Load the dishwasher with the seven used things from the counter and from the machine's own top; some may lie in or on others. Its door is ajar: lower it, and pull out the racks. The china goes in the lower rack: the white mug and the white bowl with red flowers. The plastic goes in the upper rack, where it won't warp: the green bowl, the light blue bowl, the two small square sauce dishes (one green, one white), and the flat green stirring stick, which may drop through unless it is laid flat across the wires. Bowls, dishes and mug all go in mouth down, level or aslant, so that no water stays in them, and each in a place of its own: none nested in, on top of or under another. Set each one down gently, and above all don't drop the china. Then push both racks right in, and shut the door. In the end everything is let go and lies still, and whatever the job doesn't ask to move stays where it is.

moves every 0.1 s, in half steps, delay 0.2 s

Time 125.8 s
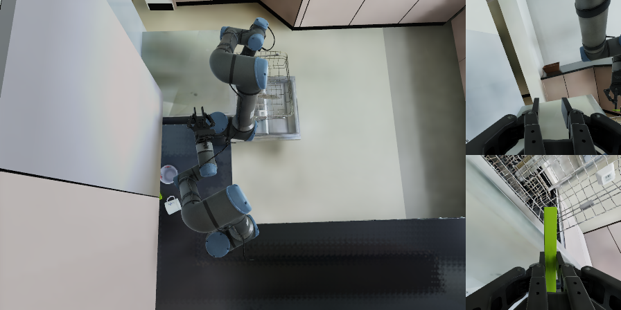C579 R511881452467584458584506446015 L459810370482502598595526516032

R577602538507528482490
R587616539509530481490
R598628531510534479490
R606636526510538477490
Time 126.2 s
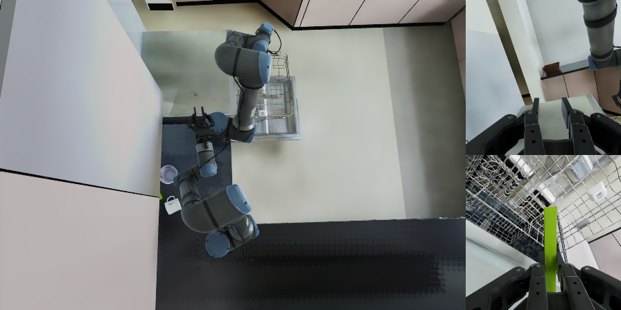C579 R523896459470589466576501435015 L459810370482502598595526516032

R613640516510542475490
R614642505510542475490
R613640492510544477490
R610636480512544477490
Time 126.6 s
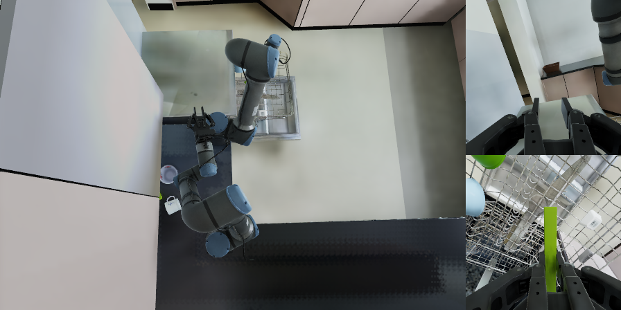C579 R542921463477595479558496419015 L459810370482502598595526516032

R605630470512544477490
R595620461510540479490
R584608456509538481490
R574592455509536483490
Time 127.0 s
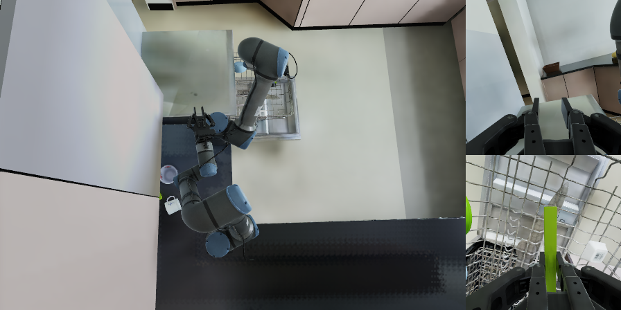C579 R562945460487599491533496406015 L459810370482502598595526516032

R561578456509532485490
R547562457505526488490
R533546466505518492490
R520528479502512494490
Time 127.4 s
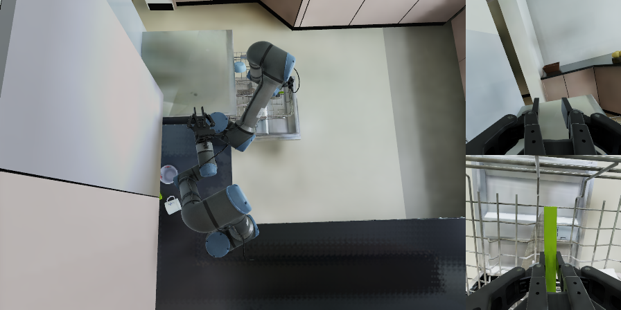C579 R575962452497600498511499401015 L459810370482502598595526516032

R509512491
R502504496
hold
hold
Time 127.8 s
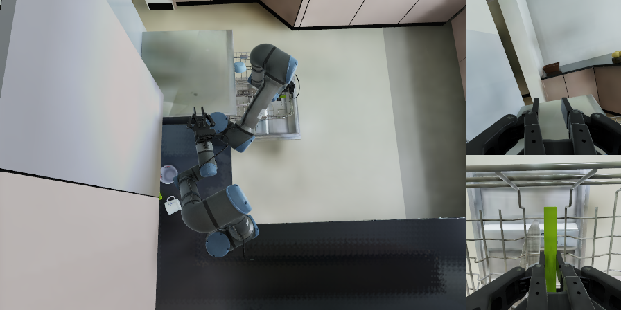C579 R579966449500600500504500400015 L459810370482502598595526516032

hold
L492502497498498498500
L470510494494494494500
L439524487491488487500
L405538477486482479500
L378550463480476470500
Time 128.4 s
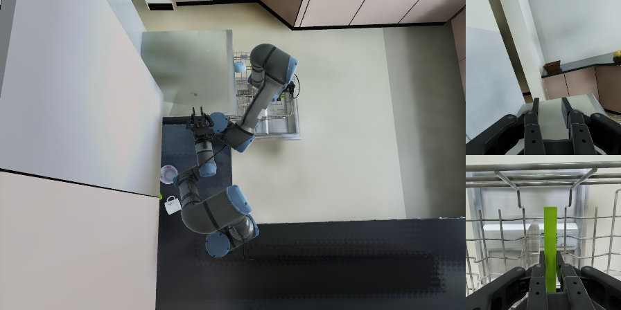C579 R579967449500600500504500400015 L456811369480504598595524518032

L358560445477470464500
L345572426475464458500
L339582406476460452500
L336590381476454446500
